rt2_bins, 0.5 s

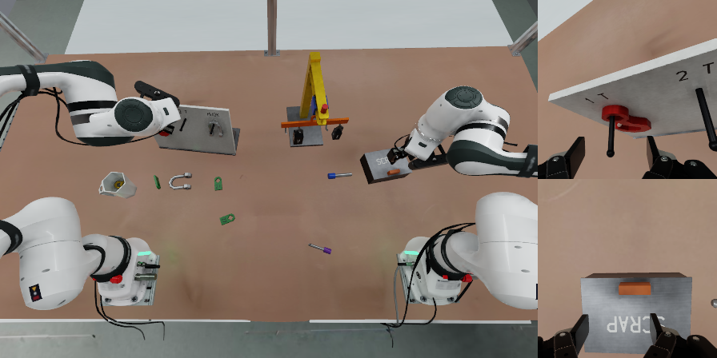R 329 -457 116, 1 -5 -100, -17 98 -5, 68. L 432 419 215, 49 31 -82, -21 -87 -45, 67. Camera -53 19 935, 36 1 -93, -1 -100 -1

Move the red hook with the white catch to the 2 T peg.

0 127 128 128 128 126 127 60 128 128 128 127 129 129 60
